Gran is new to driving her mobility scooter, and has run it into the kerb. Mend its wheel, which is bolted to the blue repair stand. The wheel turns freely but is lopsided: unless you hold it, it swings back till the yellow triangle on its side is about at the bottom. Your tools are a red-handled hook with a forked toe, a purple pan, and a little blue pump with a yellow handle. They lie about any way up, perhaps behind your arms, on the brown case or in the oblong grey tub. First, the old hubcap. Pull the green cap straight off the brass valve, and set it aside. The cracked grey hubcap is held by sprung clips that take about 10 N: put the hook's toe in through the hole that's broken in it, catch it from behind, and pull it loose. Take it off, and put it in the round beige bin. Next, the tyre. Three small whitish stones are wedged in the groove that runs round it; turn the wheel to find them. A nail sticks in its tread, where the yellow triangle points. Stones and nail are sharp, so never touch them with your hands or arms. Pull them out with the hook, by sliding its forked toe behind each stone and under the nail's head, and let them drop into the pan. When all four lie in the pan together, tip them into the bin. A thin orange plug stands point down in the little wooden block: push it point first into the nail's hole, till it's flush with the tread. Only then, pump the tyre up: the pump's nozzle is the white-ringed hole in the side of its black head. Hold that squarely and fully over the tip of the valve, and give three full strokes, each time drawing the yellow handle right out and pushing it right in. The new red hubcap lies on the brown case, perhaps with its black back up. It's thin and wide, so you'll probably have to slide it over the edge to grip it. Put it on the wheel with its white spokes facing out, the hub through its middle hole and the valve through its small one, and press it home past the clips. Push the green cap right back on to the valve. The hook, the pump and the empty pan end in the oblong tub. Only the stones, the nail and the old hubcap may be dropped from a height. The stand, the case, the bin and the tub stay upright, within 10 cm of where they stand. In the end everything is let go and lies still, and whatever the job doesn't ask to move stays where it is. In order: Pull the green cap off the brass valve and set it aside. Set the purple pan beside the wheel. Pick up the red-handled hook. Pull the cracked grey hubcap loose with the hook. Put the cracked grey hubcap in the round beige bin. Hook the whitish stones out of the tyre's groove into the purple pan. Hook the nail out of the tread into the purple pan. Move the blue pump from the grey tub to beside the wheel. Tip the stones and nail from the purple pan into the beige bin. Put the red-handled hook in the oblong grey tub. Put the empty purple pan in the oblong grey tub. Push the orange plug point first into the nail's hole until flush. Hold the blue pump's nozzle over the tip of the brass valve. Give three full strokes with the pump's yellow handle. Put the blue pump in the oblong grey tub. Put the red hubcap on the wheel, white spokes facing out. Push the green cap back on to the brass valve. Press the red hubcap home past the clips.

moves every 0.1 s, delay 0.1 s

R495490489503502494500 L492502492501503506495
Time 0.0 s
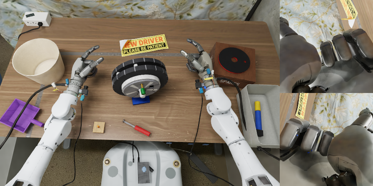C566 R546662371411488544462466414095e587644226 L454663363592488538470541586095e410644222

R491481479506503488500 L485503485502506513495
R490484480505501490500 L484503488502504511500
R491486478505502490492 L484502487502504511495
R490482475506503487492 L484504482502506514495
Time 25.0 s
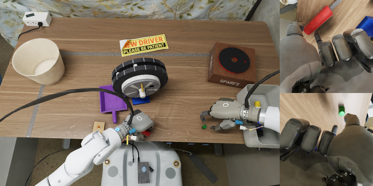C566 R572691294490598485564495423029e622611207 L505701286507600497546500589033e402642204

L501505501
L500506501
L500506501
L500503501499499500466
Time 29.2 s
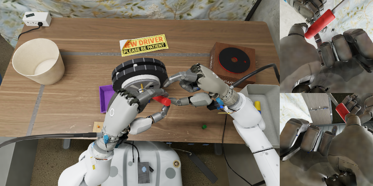C566 R517612295404520482527570434033e599639216 L515608288589517543480432570017e411644184

R495499499 L501492500501500497490
R497499499 L500495500
L500498500
hold
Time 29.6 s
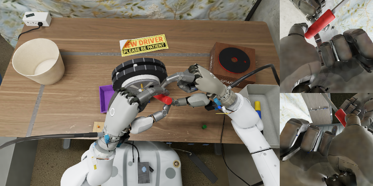C566 R516612295404520482527570434033e598640215 L516606288589515543478432570017e412645184

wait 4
R496502499499502501500
R493504498498503501500
R493504497498503501500
R496503498
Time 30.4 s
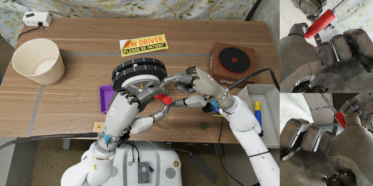C566 R514613294403519485524569432033e597642213 L516606288589515543478432569017e412645184

R496502498
R494501499
R493501499
R496500499
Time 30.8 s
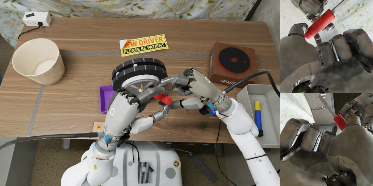C566 R512614294403519486523569432033e595643211 L516606288589515543478432569017e412645184

R498500499
R499500499500500500465
R499501500500501500465
R500501500500500500485
